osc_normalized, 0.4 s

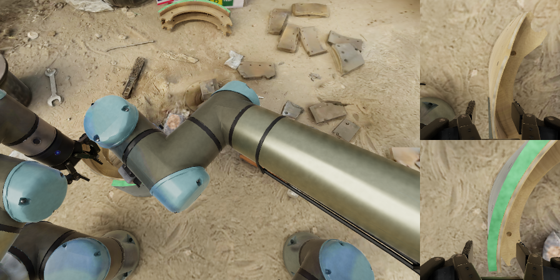R 256 105 188, 12 -12 -98, 71 71 0, 60. L 233 340 189, -9 -15 -99, 86 -52 0, 50. Camera 78 3 745, 41 0 -91, 1 -100 0

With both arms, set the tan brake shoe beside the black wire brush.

[0.007, -0.008, -0.059, 0.000, 0.000, 0.000, -0.15, -0.007, -0.009, -0.064, 0.002, -0.002, -0.003, 0.02]
